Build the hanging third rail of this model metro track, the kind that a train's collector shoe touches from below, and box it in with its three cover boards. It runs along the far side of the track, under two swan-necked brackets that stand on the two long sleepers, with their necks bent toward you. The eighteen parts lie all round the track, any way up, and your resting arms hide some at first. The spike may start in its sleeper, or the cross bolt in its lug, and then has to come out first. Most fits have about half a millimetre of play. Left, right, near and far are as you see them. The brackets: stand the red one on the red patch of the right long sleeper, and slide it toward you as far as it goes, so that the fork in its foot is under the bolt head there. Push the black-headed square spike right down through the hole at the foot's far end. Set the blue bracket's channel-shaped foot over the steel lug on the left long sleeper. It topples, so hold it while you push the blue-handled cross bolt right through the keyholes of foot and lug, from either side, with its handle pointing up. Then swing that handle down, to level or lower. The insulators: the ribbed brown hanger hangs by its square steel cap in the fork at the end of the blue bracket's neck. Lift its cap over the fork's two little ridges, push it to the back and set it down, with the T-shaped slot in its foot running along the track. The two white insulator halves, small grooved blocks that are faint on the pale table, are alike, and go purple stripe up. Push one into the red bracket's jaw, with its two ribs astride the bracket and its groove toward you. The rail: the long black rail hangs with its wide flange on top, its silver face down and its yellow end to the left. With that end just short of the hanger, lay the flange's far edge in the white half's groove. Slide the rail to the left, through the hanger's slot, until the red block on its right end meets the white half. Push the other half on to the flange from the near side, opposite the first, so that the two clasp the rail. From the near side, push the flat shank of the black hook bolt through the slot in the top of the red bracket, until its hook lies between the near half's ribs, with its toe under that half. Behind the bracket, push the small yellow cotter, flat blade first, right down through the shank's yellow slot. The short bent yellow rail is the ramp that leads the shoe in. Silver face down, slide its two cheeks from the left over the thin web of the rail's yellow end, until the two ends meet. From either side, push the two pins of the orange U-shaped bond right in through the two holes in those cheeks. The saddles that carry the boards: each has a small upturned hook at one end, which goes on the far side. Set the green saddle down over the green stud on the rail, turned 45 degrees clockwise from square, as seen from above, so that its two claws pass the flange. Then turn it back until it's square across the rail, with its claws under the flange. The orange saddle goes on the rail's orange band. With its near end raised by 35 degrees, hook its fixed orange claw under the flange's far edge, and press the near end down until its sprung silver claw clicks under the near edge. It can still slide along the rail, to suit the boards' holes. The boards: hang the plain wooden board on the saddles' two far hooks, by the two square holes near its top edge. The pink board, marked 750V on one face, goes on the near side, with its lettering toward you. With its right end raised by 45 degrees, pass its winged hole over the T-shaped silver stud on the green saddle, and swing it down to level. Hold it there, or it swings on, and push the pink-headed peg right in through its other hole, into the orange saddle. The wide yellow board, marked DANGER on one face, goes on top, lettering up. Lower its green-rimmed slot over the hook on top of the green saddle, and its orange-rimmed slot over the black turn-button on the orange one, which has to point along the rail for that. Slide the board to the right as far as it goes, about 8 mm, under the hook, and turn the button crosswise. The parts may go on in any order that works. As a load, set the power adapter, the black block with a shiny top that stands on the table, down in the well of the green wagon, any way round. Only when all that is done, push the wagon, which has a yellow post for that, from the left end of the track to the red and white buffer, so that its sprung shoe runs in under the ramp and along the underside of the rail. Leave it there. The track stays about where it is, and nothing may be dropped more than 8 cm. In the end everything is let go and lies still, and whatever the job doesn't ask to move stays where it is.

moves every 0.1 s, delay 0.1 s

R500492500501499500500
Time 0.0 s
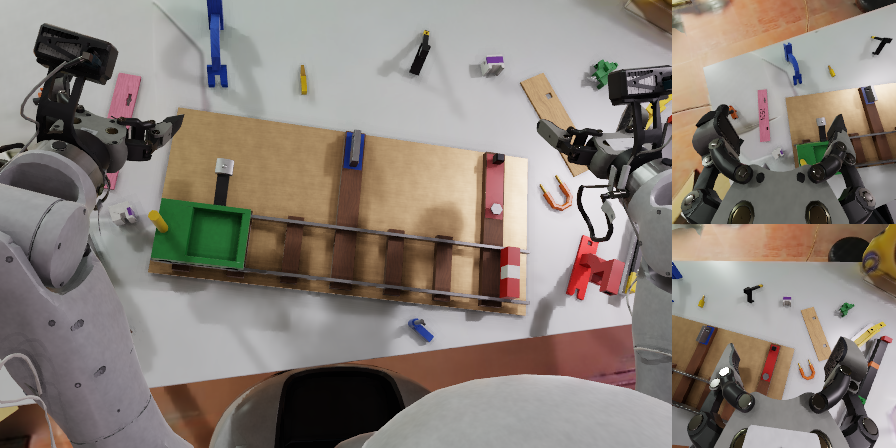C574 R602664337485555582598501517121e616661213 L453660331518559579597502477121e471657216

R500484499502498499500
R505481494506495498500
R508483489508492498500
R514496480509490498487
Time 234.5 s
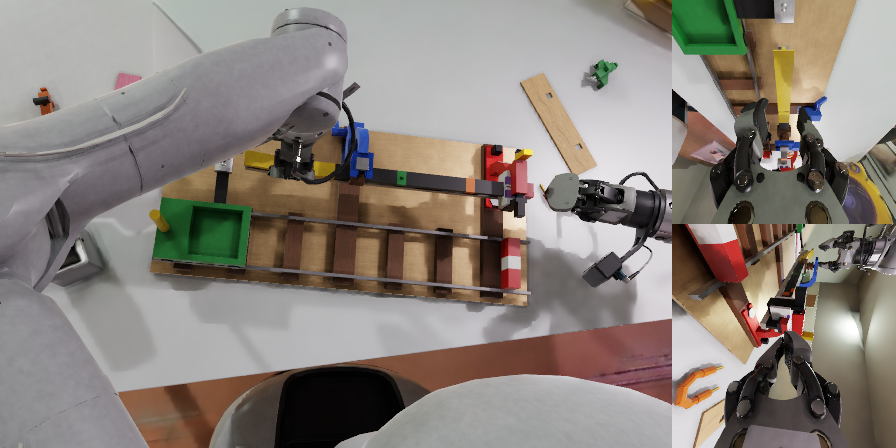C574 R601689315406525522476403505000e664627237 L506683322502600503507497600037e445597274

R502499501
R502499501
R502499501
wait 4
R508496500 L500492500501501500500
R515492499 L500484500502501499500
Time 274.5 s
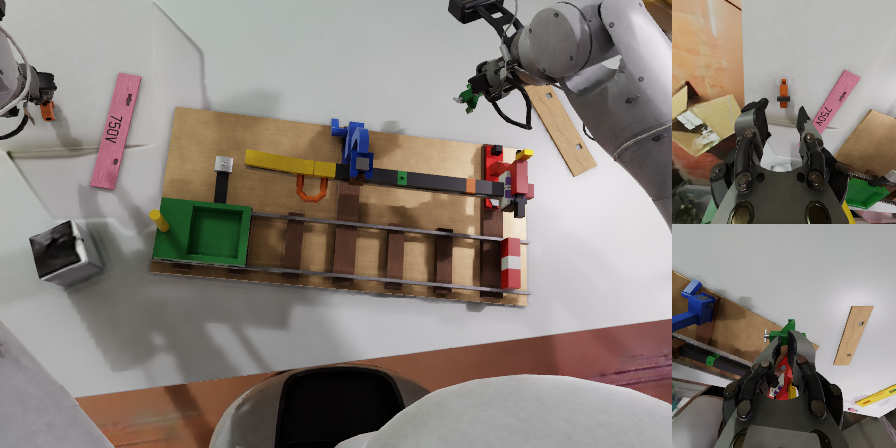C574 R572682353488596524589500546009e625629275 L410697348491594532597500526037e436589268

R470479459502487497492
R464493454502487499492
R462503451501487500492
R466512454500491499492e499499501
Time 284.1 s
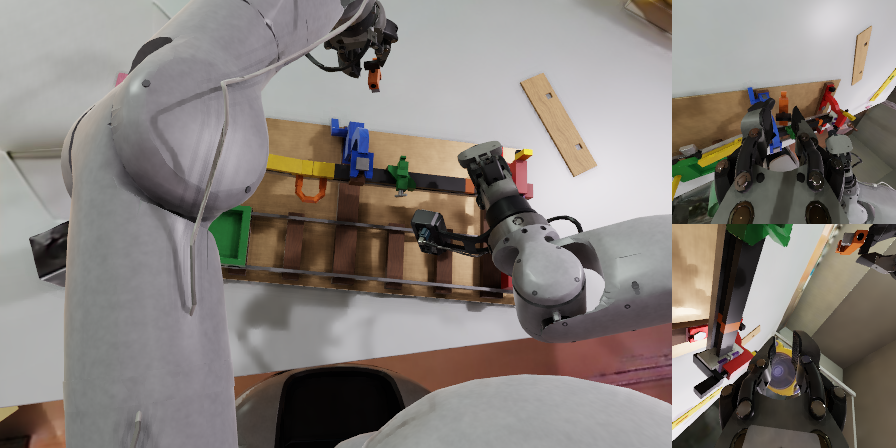C574 R569677326489550586454421540022e638598282 L535675356540592505592460499021e480588287

R501503504505499498500 L559505475497499492490
R500503504503499498500 L554505475497499493490
R500504504502499499500 L549505476497499494490
R499502503 L536504482498499497490
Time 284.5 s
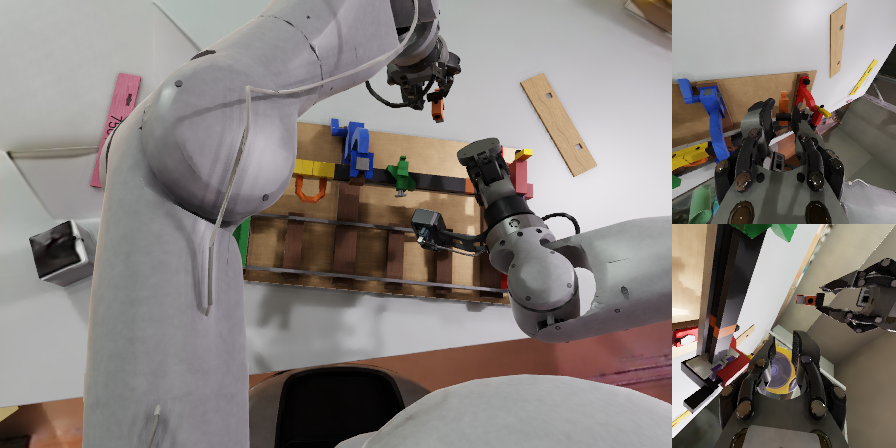C574 R569678328488545589451420534022e636600282 L558676346549587502587451502021e484590287

L525504486
Re505505497 L515502493e502506499
Re505505497 L510501494e500506500
L506500497
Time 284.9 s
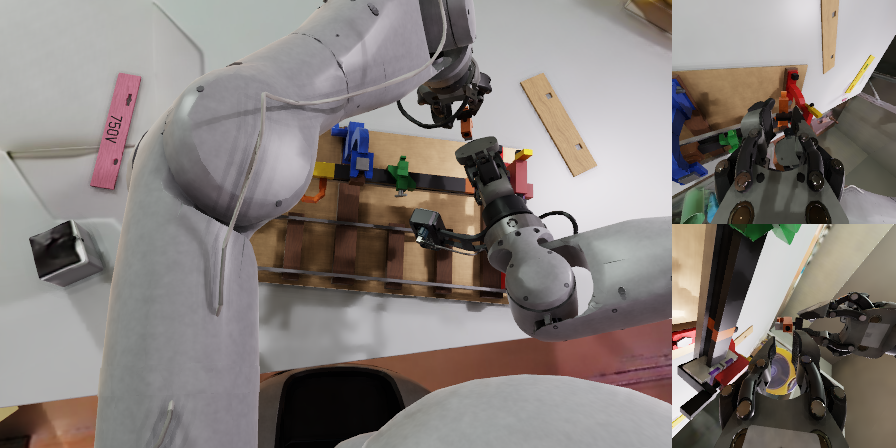C574 R569679328488544589451420534022e637601282 L568678340550586501586450503021e487592286

hold
hold
hold
hold
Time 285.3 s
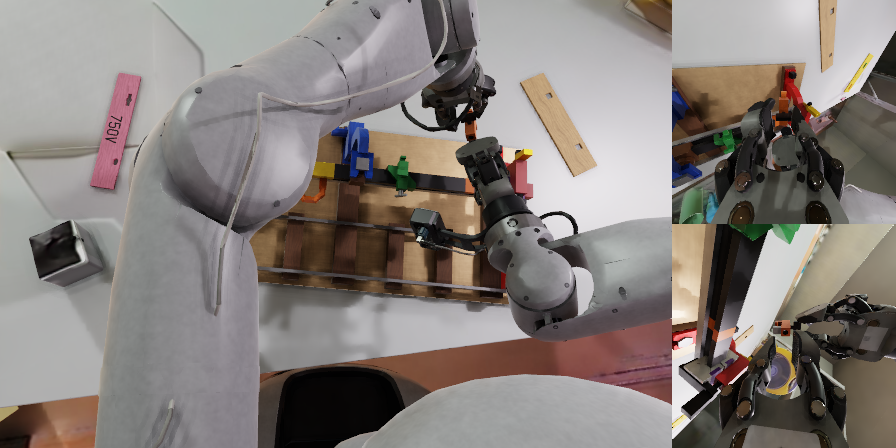C574 R569679329488544589451420534022e638602281 L568678340551586501586449503021e487593286

Re510510493
Re518520486
R502502499e521525482
R502501499e520527480
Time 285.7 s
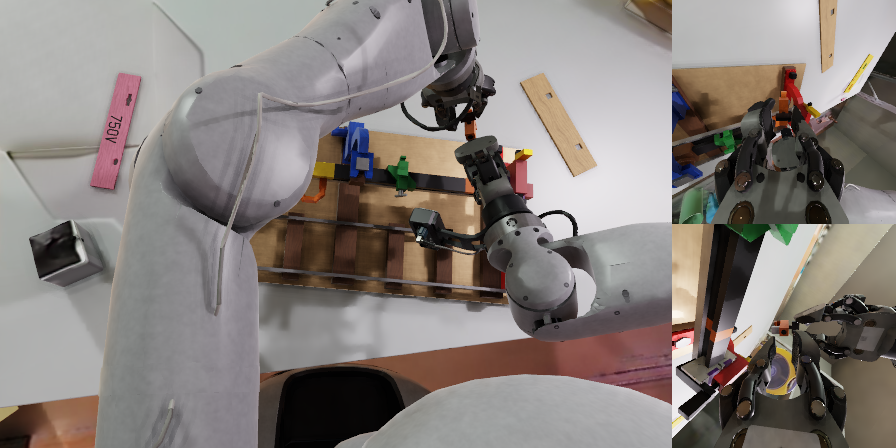C574 R568678329488544589451420533022e641607278 L568678341550586501586450503021e487593286

R502500500e520529477
R503500501e520532473
R505500501e519533470
R507500502e518533468
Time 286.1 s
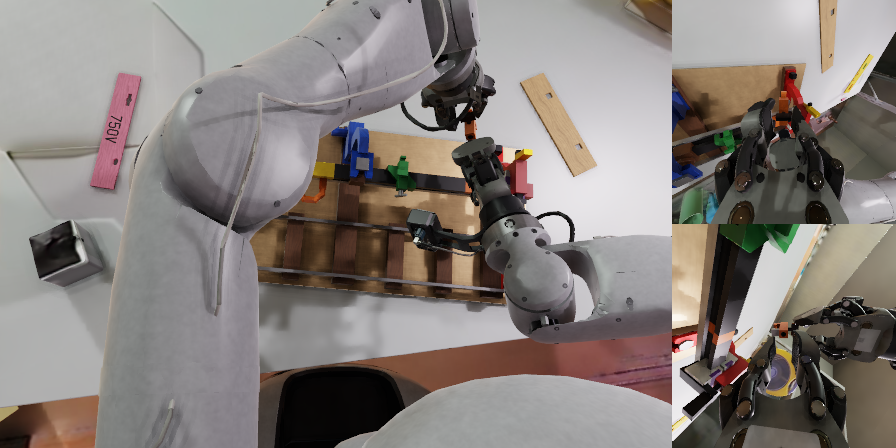C574 R567678328487544589452419533022e646616270 L568678341550586501586450503021e487593286

R507500502e515534466
R507500502e513534464
R508501502e510534463
R508501502e508529466
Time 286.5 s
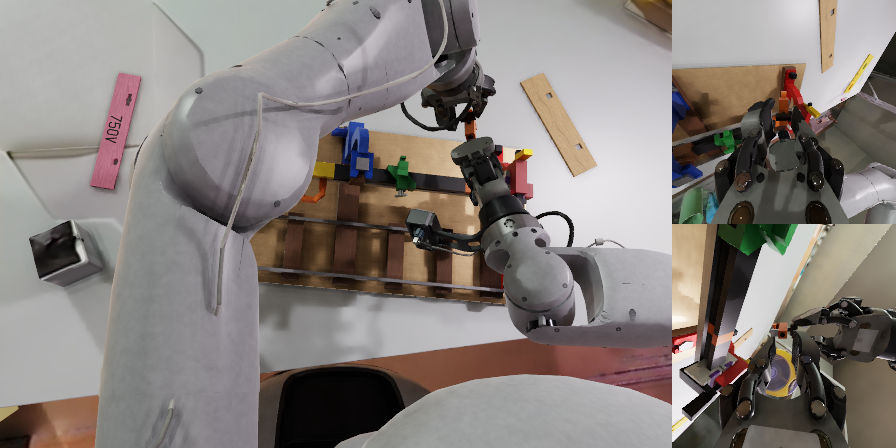C574 R567678328486544589452419533022e649625263 L568678341550586501586450503021e487593286

R509502501
R508501502
R505499503
R503499502
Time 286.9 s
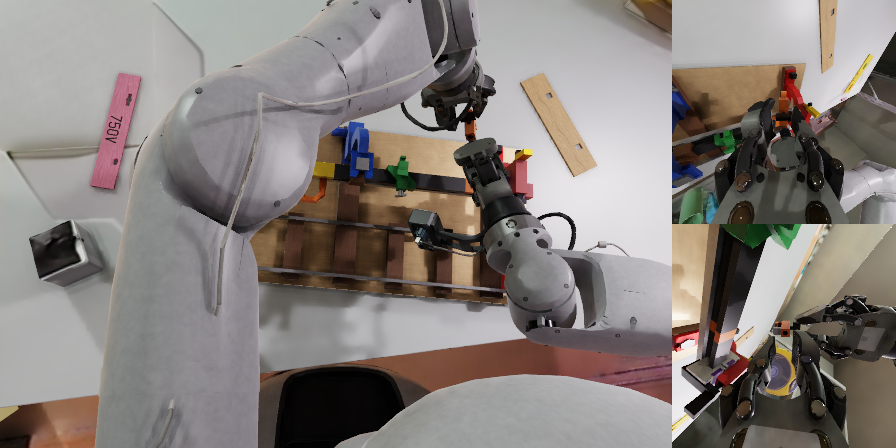C574 R568679328487544589451419534022e651630257 L568678341550586501586450503021e487593286

R503499501
R502500501
hold
hold
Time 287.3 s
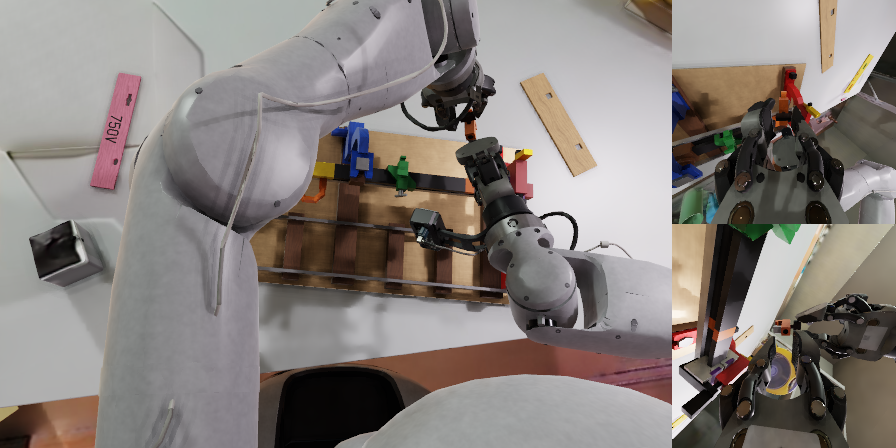C574 R569679328488544589451420534022e651631255 L568678341550586501586450503021e487593286

hold
hold
R499501504
R499502507501500501500
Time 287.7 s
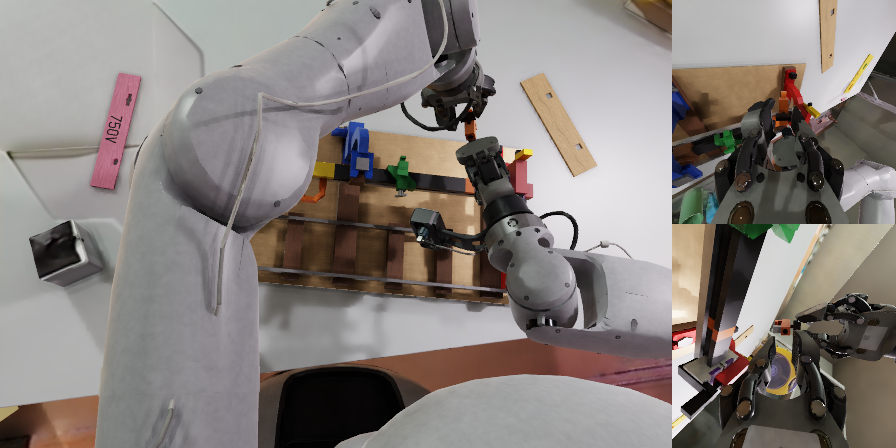C574 R569679329488544589451420534022e651632255 L568678341550586501586450503021e487593286

R498501506
R499501505
R498501506
R498501506
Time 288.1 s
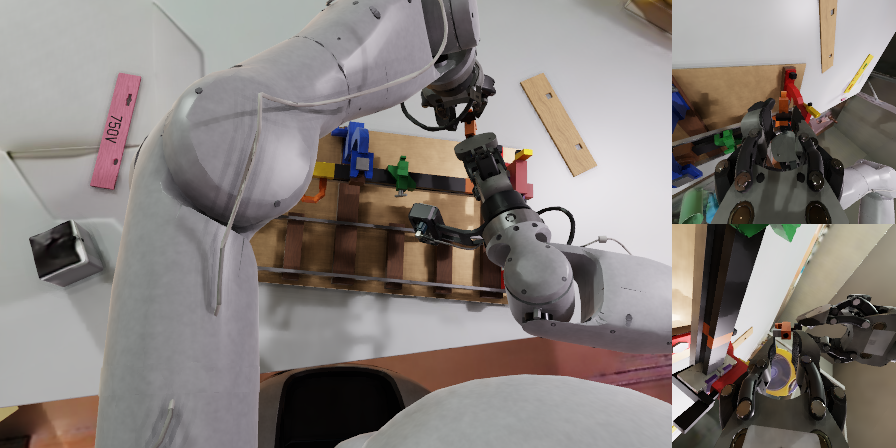C574 R569680331488544589451419533022e650632255 L568678341550586501586450503021e487593286

R498500505
R498501504
R498500503
R498500502
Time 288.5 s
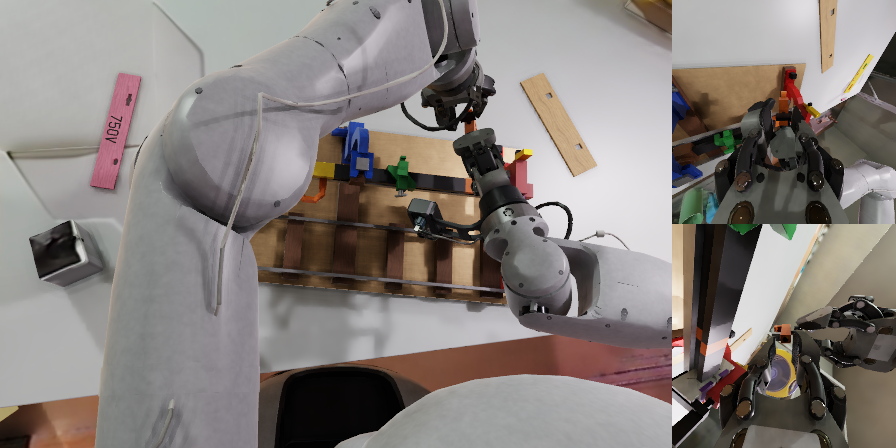C574 R569681333488544589451419533022e650632256 L568678341550586501586450503021e487593286

R499499502
hold
R499499501500500501478
R499500500500500501478
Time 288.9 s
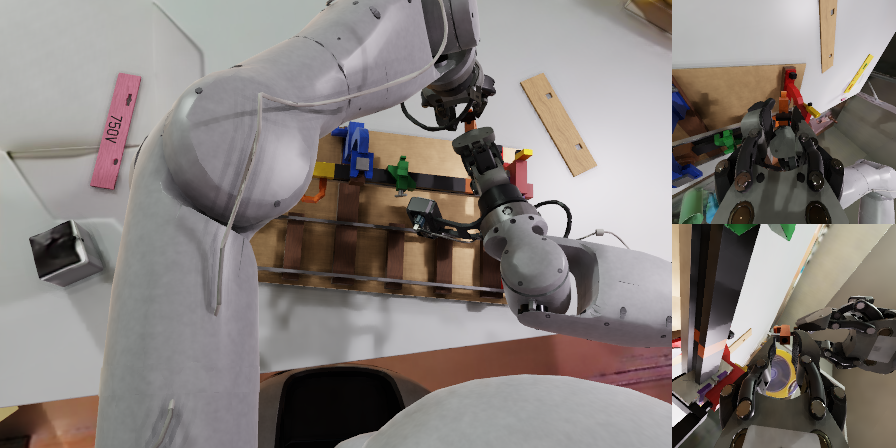C574 R568680333488543589451419533018e649632256 L568678341550586501586450503021e487593286

R500500500500500500488
R500500500500500500488
R500500500500500500488
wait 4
L500500500500500499514
L500500500500500499511
L499500500500500500508
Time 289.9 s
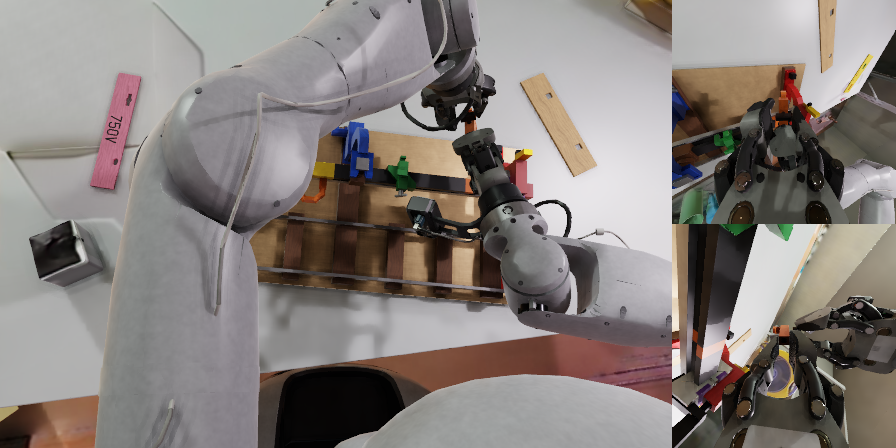C574 R568680333487543589452419533013e649632256 L568678341551586501586449503030e487593286

hold
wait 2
L498498500
L497495500
L493488500501502500500
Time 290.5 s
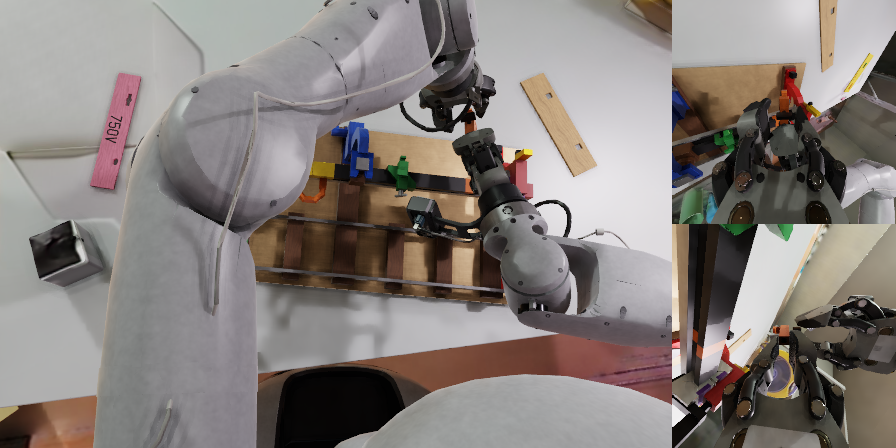C574 R568680333487543589452419533013e649632256 L567677340551586501586449503031e486592286

L491483500502504499500
L490482500506511499500
L490483499509518499500
R501500496498501504490 L489483498512524500496
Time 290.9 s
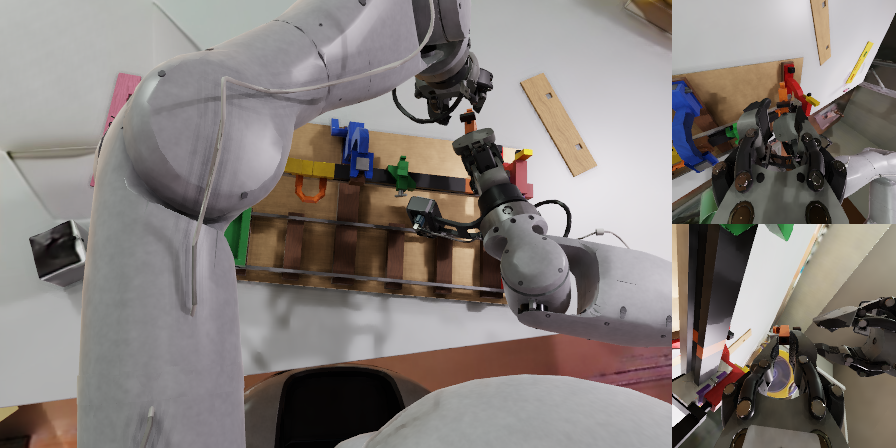C574 R568680333487543589452419533013e650632256 L564671340553585499584448485031e481587287

R502501492496503508490 L487482497515528500500
R505502486492505515490 L486482495515530500494
R507503481489507521490 L485483495515530500500
R509504479488508523490 L485483495515529499495
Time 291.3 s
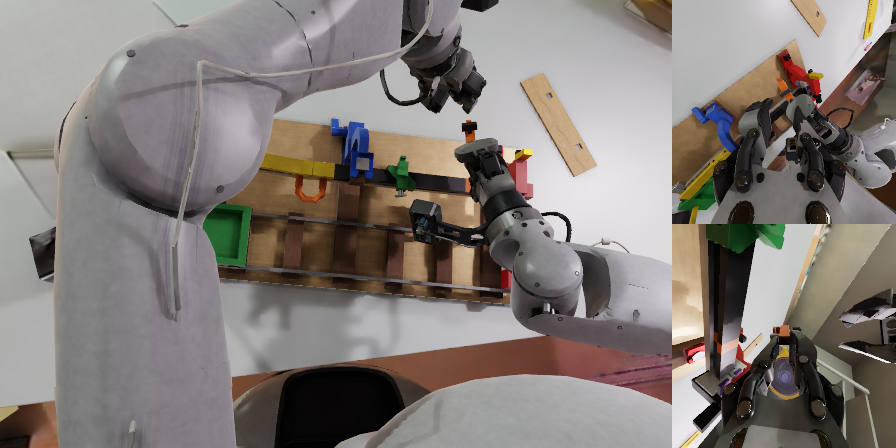C574 R569681328483549585473414544013e653631252 L559663338553585494565455439024e478580286

R509505478487509524490 L485483493515529499500
R508505483490507518490 L487484494514527500500
R506505489494504512490 L489485494513526500500
R503506492497502507490 L492489496510519500500
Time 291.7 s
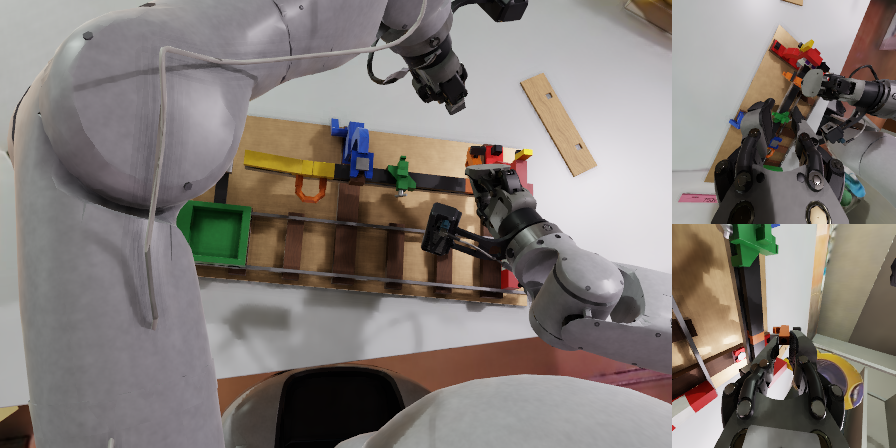C574 R571683321477555580500418557013e658630246 L555658335552585490536468412022e474576285

R503506494498501503490 L493492498507512500500e492498498
R501504497 L495494497504508500500e492500499
L497495497502504499500
L498498498
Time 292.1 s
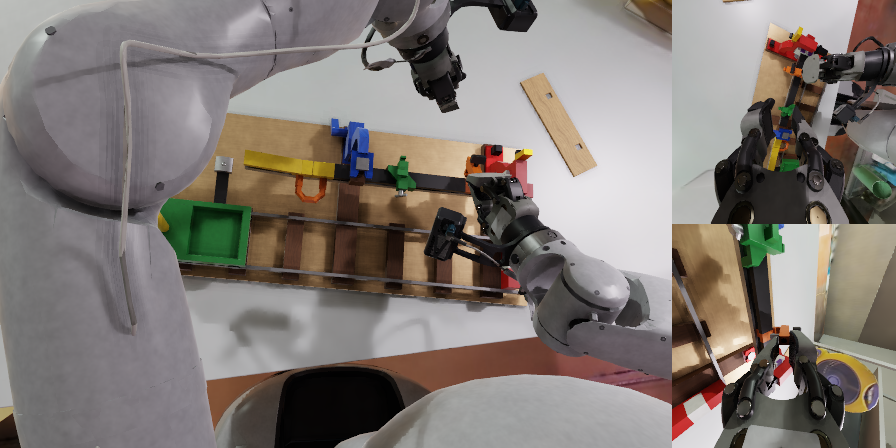C574 R571685319475556579505419559013e659630244 L552655334550586489520476405022e472574285

L500498500
hold
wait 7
R500501500499499500490
R500502500
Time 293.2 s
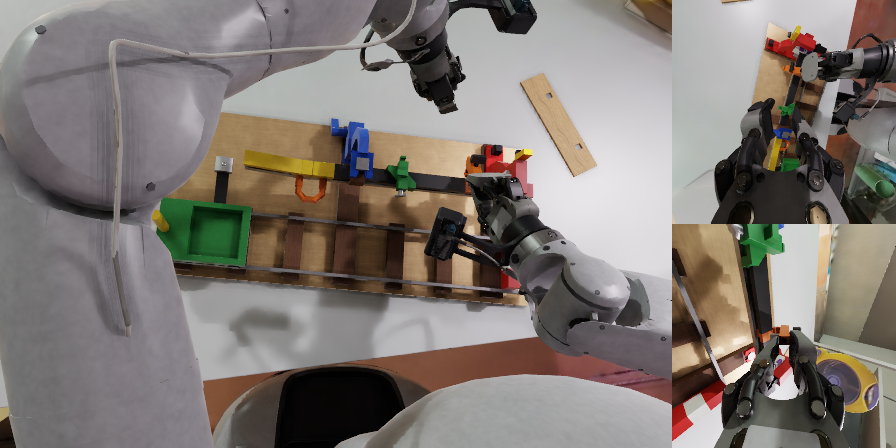C574 R571685319475556579505419559013e660630244 L552654334550586489519477405022e471574285

R500502501
R499502500
R498502499
R498502497
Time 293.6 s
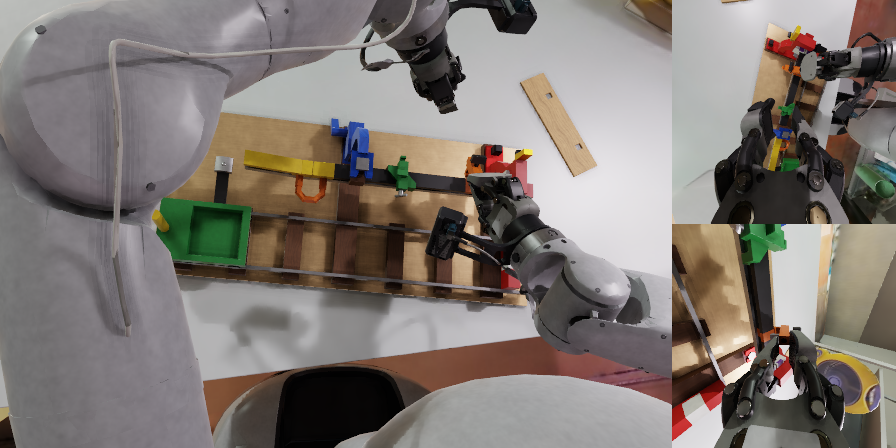C574 R572686319475556579504419559013e660629244 L552654334550586489519477405022e471574285

R498503495
R498502494
R498501494
R499500494
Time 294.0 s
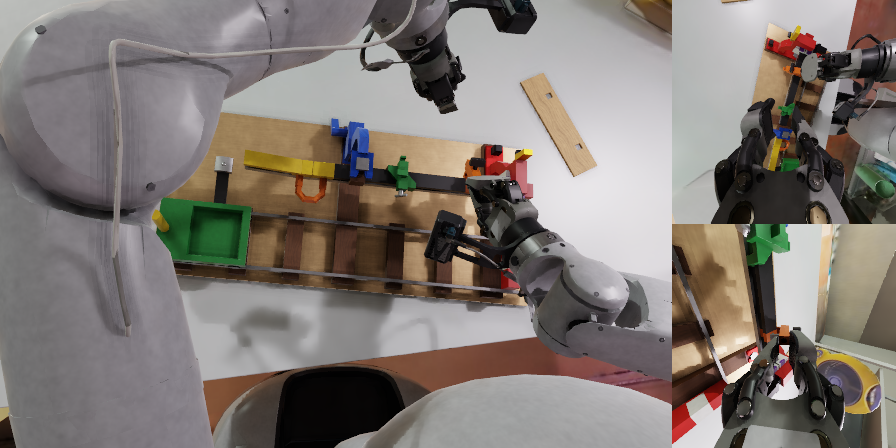C574 R572686318475556579505419559013e660630244 L552654334550586489519477405022e471574285

R499500494
R499501495
R498501497
R498501497
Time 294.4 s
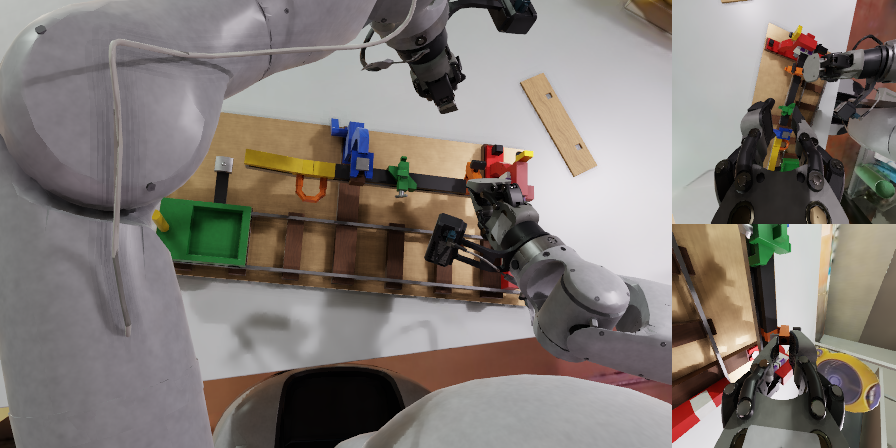C574 R572686317475556579505419559013e660630243 L552654334550586489519477405022e471574285

R498501497
R498501497
R498501497
R498500498
hold
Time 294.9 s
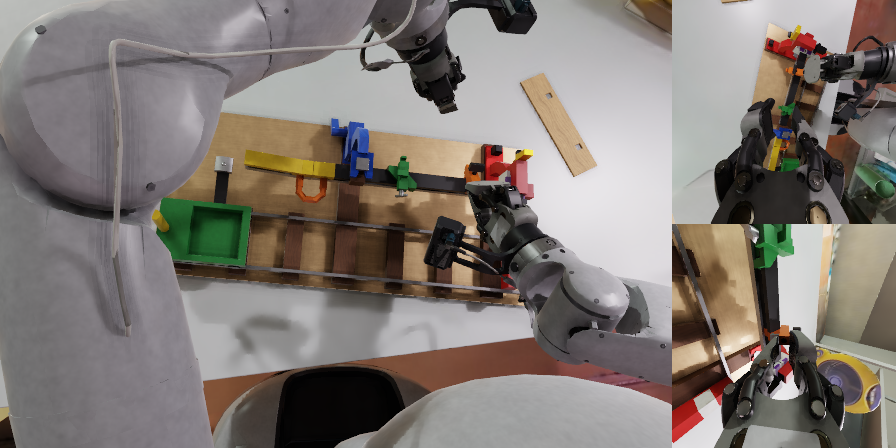C574 R571686316475557578504420559013e660630243 L552654334550586489519477405022e471574285

hold
hold
R500500500504500500490
R500501499508500500490
R500503497510500500490
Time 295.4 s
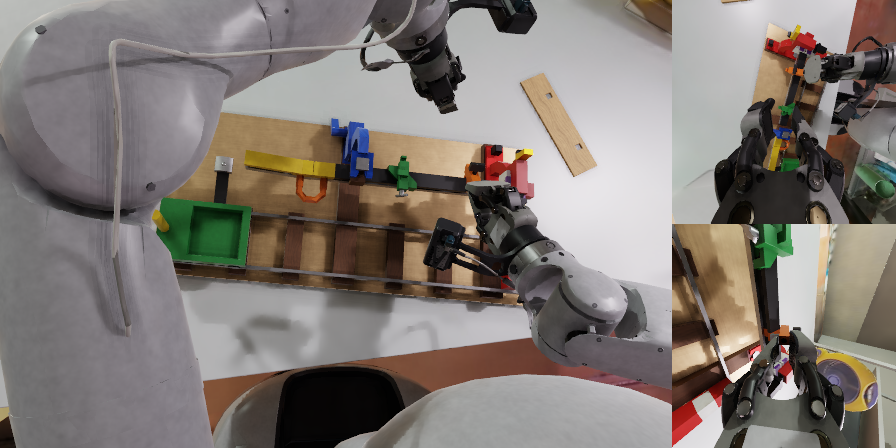C574 R571686316475553581504417556013e660630243 L552654334550586489519477405022e471574285

R500503497510500500490
R500503497509500499490
R500503497509500499490
R500503497509500500490
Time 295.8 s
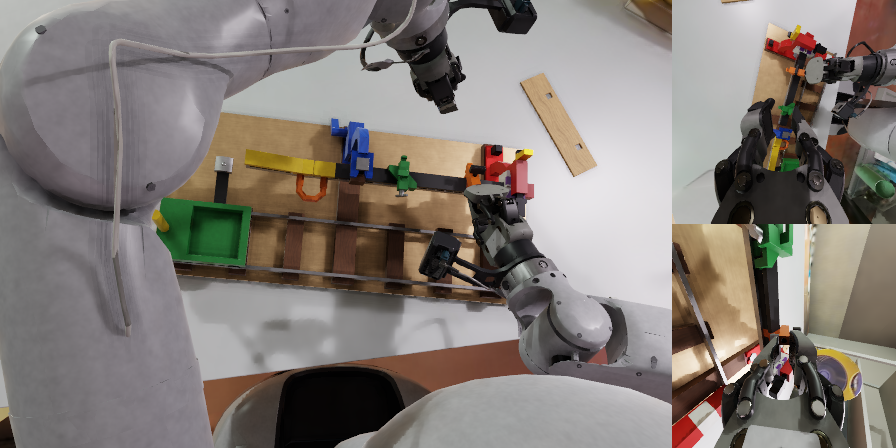C574 R571687315475541588503410543013e659633241 L552654334550586489519477405022e471574285

R500503497509500500490
R500503498509500499490
R500504498509500499490
R500504498509500500490
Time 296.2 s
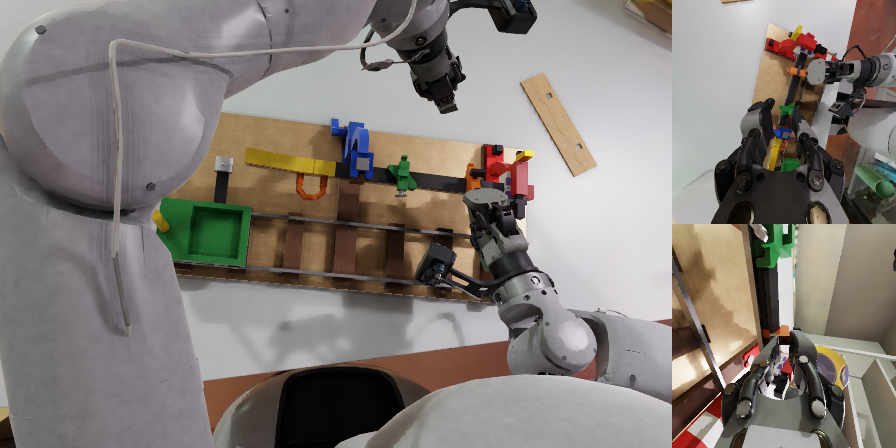C574 R571687315475527593502404528013e656636239 L552654334550586489519477405022e471574285

R500505498509500500490
R501505498508501499490
R501506498507501499490
R501507498507500499490
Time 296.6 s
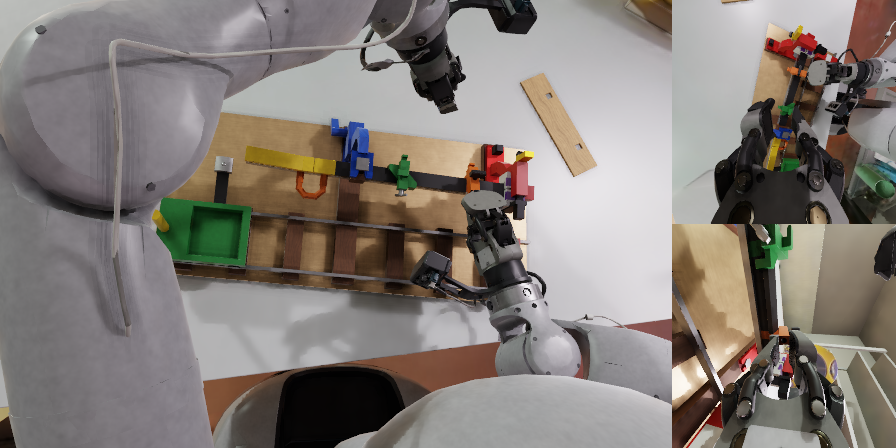C574 R571687314476516596503401517013e654639238 L552654334550586489519477405022e471574285

R501507498507500498490
R501508498507500498490
R501507497507500499490
R501506498507500499490
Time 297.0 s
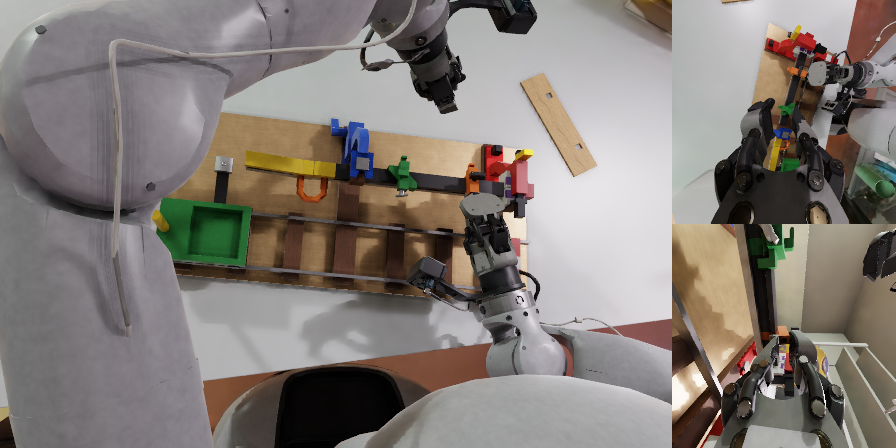C574 R571688314476503597501400503013e651642238 L552654334550586489519477405022e471574285

R501506498507500499490
R501506498503501499490
R501505499
R501504499
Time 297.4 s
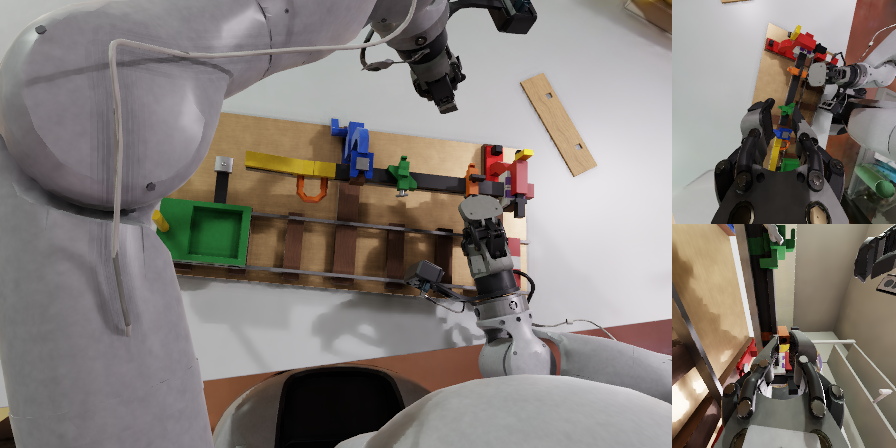C574 R571689314476497597501400497013e648644237 L552654334550586489519477405022e471574285

R501504499
R501504499
R501504499
R501504499
R501504499
R501504499
R501504499
R501504499
R501504499
R501504499
R501504499499500499508
R501504499
R501504499
R501504499
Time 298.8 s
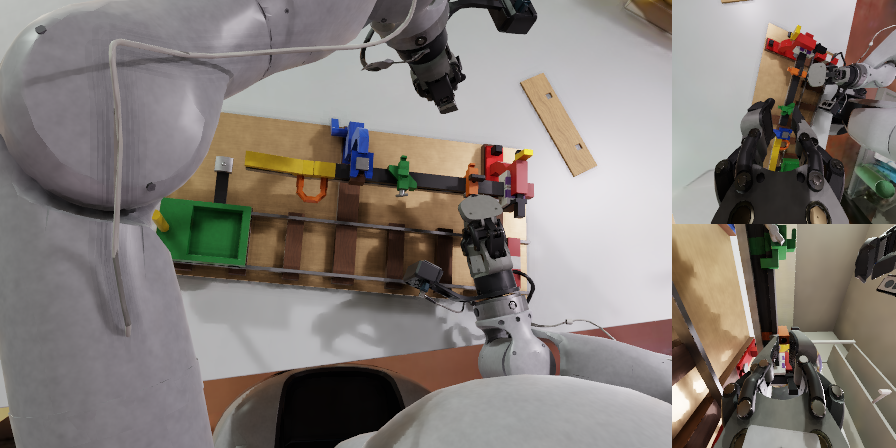C574 R571689314476497597500400497014e648645237 L552654334550586489519477405022e471574285

R501503499
R501502500
hold
hold
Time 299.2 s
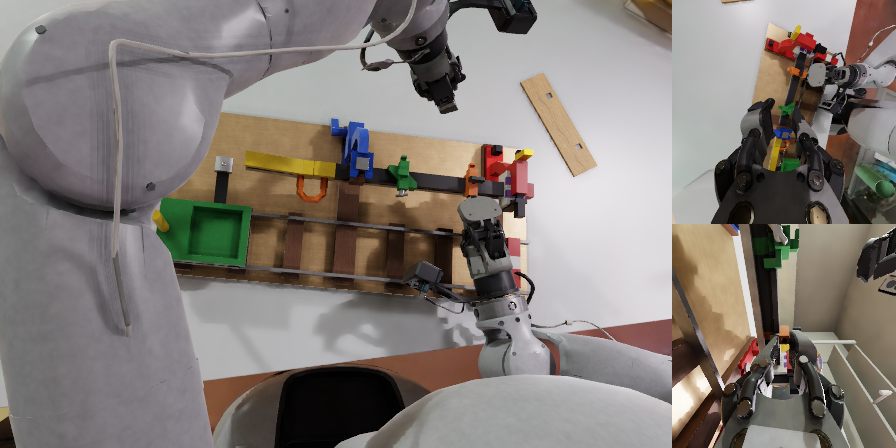C574 R571690313476498597500400498014e648645237 L552654334550586489519477405022e471574285

R501501500500500500514
R501500500500500500510
R501499497500500501505
R501498493
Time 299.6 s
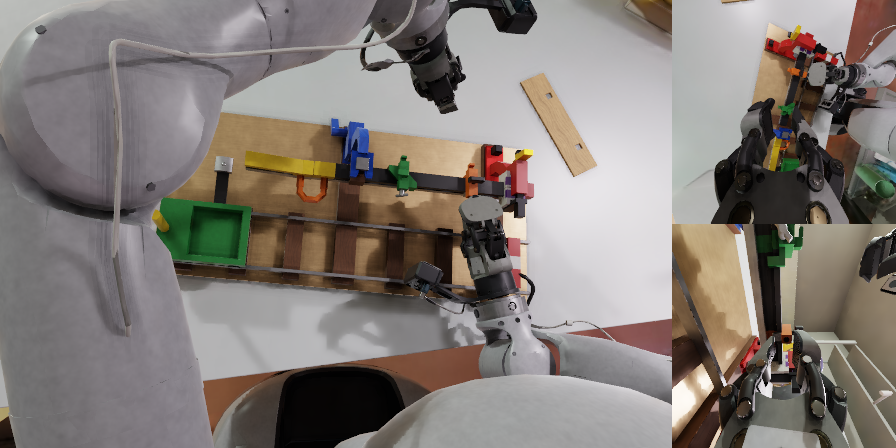C574 R571690313476499597500400498024e648645237 L552654334550586489519477405022e471574285

R502497490
R503496489
R502489493
R501483496499501500500
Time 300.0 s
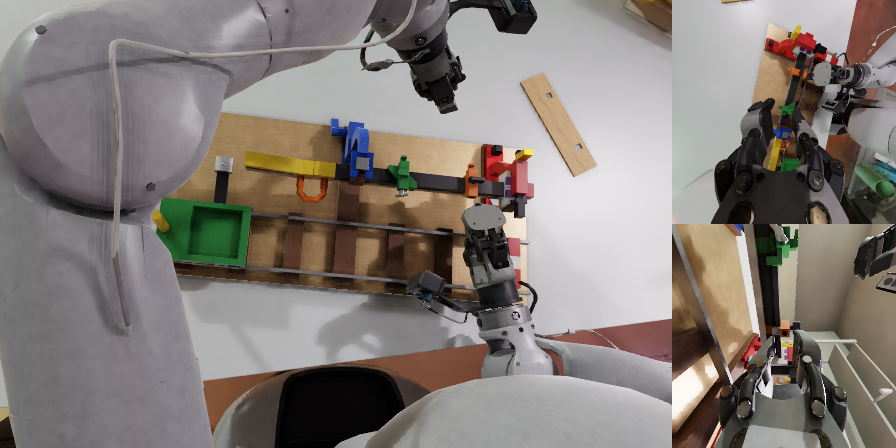C574 R572689309476499597500400499024e650644236 L552654334550586489519477405022e471574285

R506477495494504503500
R511475494490507506500
R523476489486511508508
R533480485482513510508e524480482
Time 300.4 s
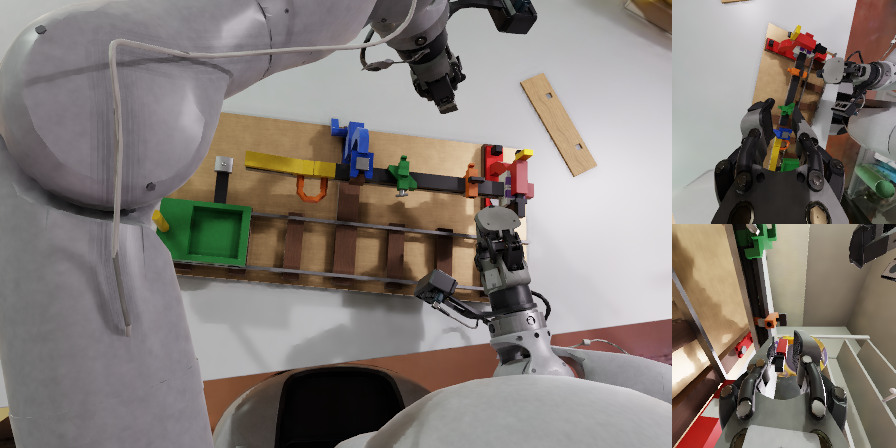C574 R576682306484510598506401511025e655639234 L552654334550586489519477405022e471574285

R540484492481513510511e526475483
R544487500481514509507
R545489513481515509511
R543491523481515510508
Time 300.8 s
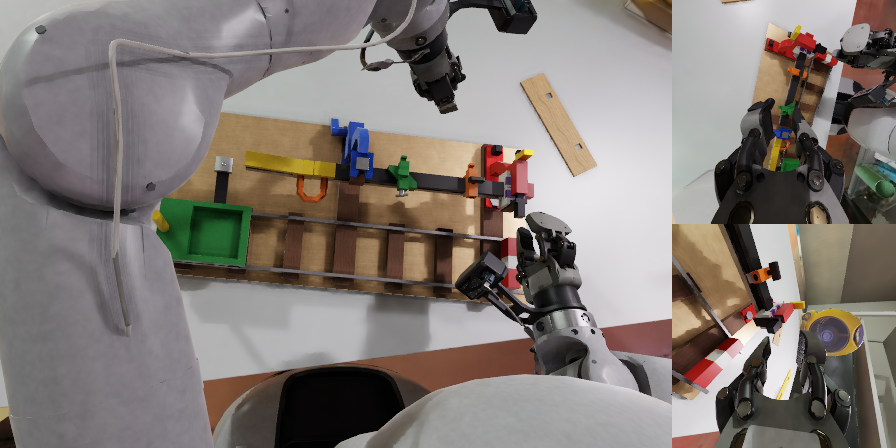C574 R592680303500540592525411538038e664629229 L552654334550586489519477405022e471574285

R539492533482515510511
R537495538482515509508
R533498543483515509511
R532502545483516509508
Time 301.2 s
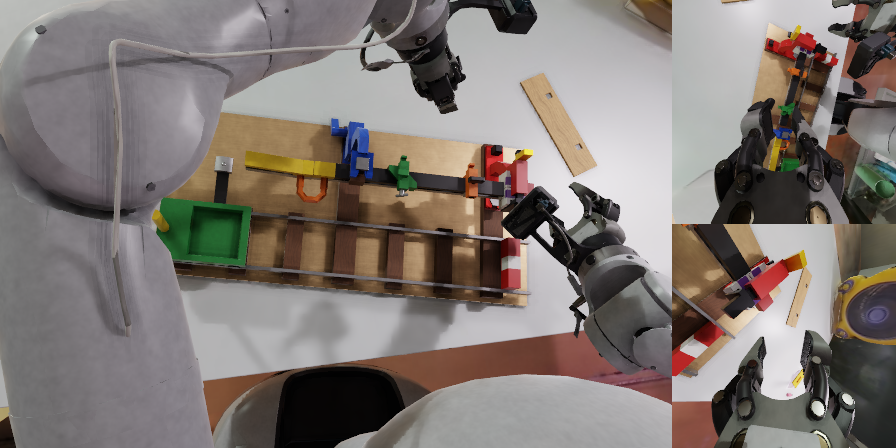C574 R607683313510569572548434557052e669620234 L552654334550586489519477405022e471574285

R528506546483516509511
R525509545482516509508
R522512544481516510508
R521514545481516510500
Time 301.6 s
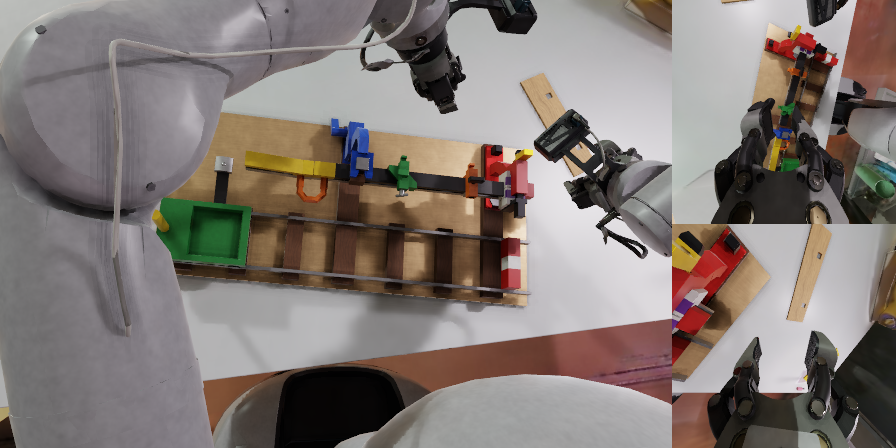C574 R621690329512591540571464561066e663622245 L552654334550586489519477405022e471574285

R519517544480516510500
R516519542480516510500
R511518535483514508500e460495548
R508518528486512507500e459488545
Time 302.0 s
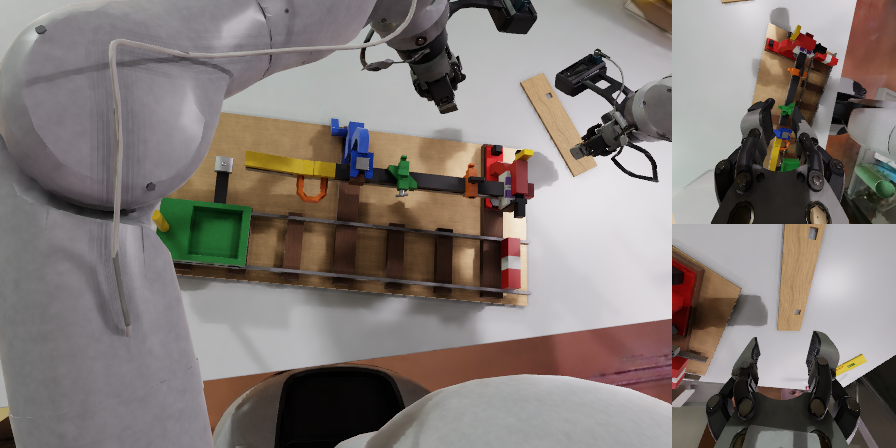C574 R628699342504599513585490552068e651626259 L552654334550586489519477405022e471574285

R506516519492507503500
R502516511496504501500
R498513505
R499509502
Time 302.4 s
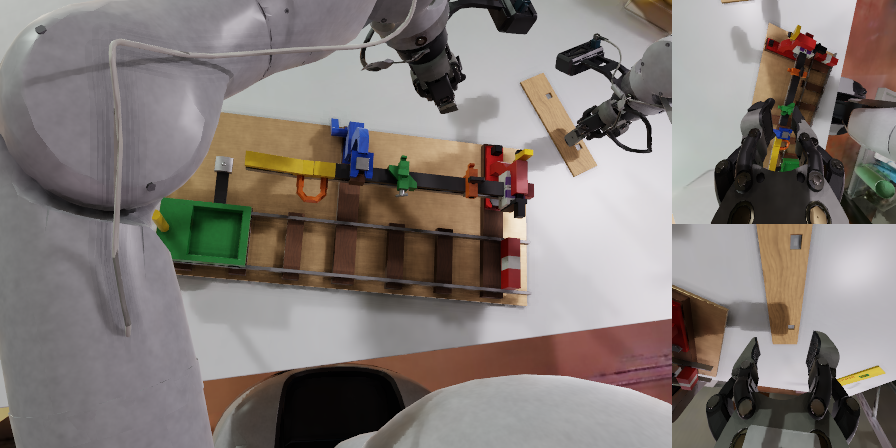C574 R630706348500600501589500545068e640624271 L552654334550586489519477405022e471574285

R499504502
hold
hold
hold
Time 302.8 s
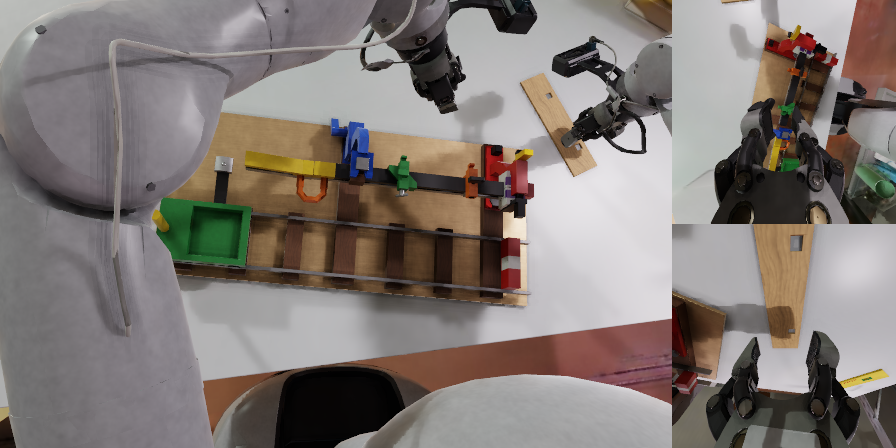C574 R630708348500600501590500544068e638624272 L552654334550586489519477405022e471574285

hold
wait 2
R499506503
R498514505
R498516502
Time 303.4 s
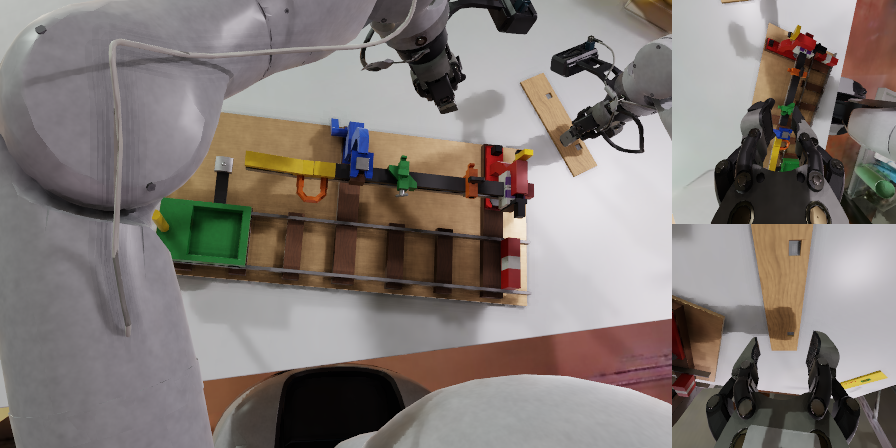C574 R630710349500600502589499545068e637624273 L552654334550586489519477405022e471574285

R498514500
R500511500
R500508499
R500505499
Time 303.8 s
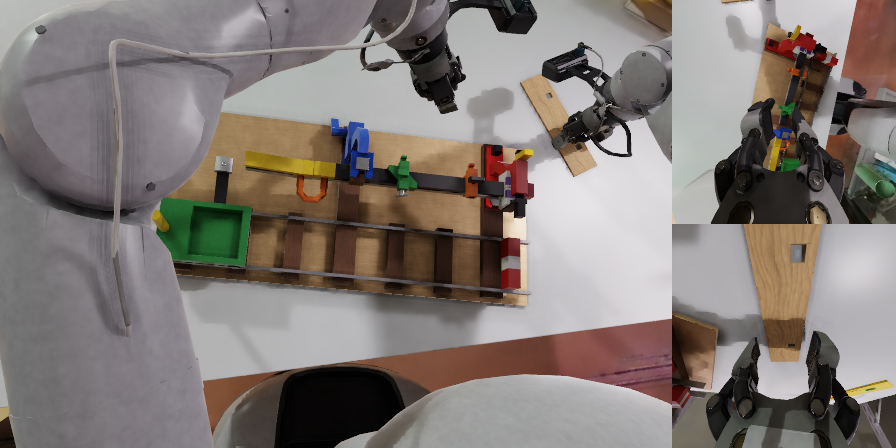C574 R630715350500600501590499544068e632625275 L552654334550586489519477405022e471574285

R500505500
R501504499500501500460
R500501499500501500460
R501500499500500500460
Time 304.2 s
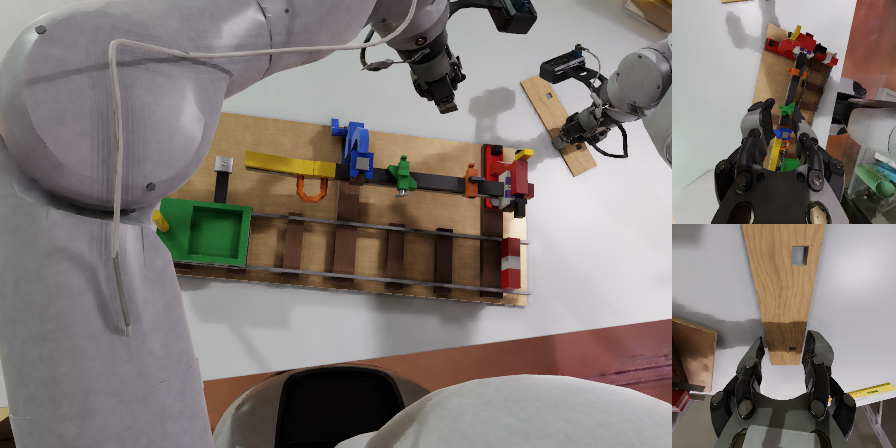C574 R629716350500600502590499544052e631625275 L552654334550586489519477405022e471574285

R502501499500500500460
R502501499500501500460
R502501499500501500460
R502498499
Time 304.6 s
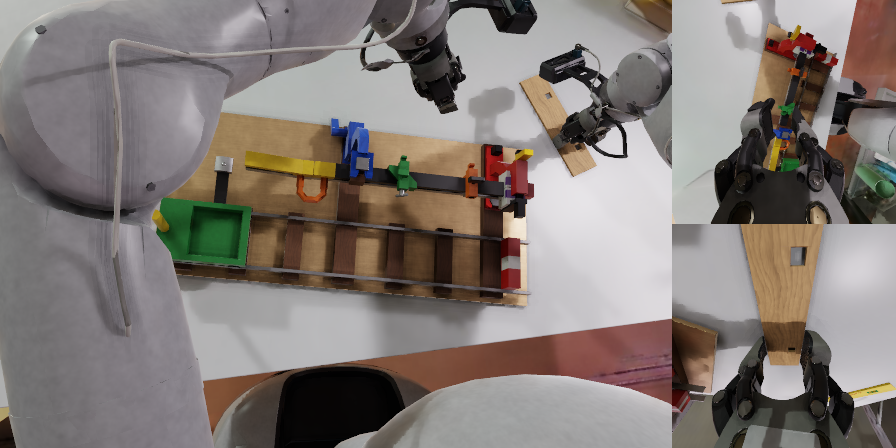C574 R629716350500600502590499544049e632625275 L552654334550586489519477405022e471574285

R502495499
R501488500
R499483501
R499478501
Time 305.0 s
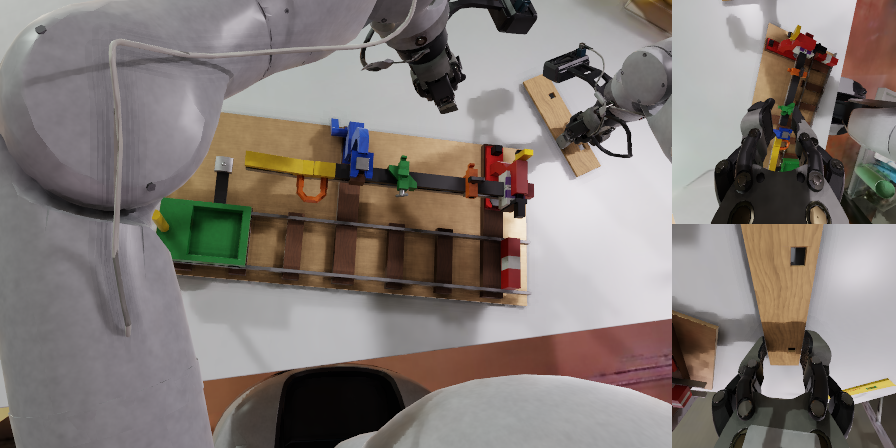C574 R630714349500600501590499544049e634625274 L552654334550586489519477405022e471574285

R500475501e516487499
R500484502e510489501
R505494502
hold
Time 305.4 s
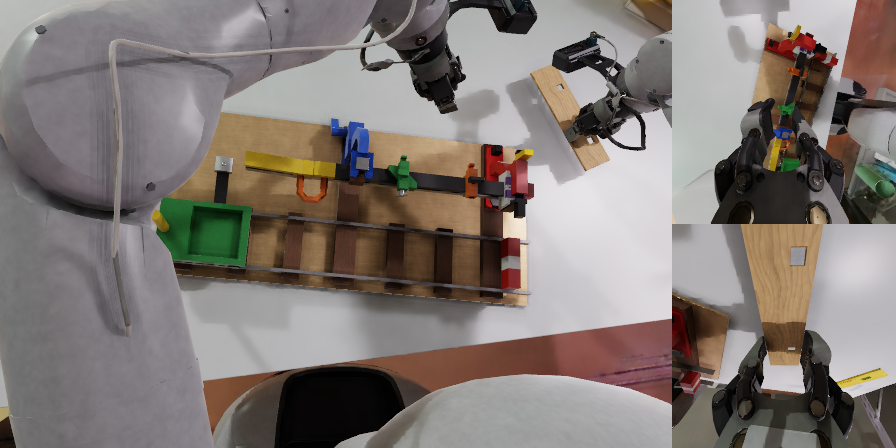C574 R630707349499600502590500544049e639622273 L552654334550586489519477405022e471574285

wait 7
R499493500501498499490
R499486500503497499490
R497478501507494497490
R497475501511492494490
